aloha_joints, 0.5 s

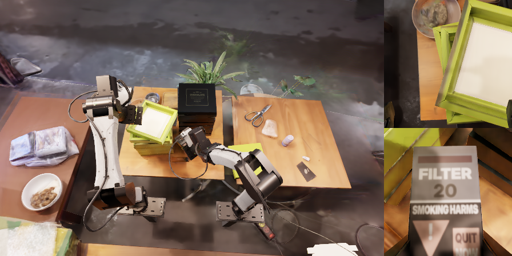R joints 40 90 41 -2 -3 -3, 283 30 54, 44 43 -79, 69 -72 0, 49. L joints 13 77 99 -84 5 12, 274 266 317, 47 1 -88, -1 -100 -2, 98. Camera -162 10 1000, 51 1 -86, 5 -100 3
[0.222, 1.344, 1.723, -1.470, 0.089, 0.216, 1.00, 0.702, 1.579, 0.715, -0.038, -0.044, -0.049, 0.50]

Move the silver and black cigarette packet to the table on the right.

[0.222, 1.344, 1.723, -1.470, 0.089, 0.216, 1.00, 0.698, 1.573, 0.708, -0.031, -0.042, -0.048, 0.45]
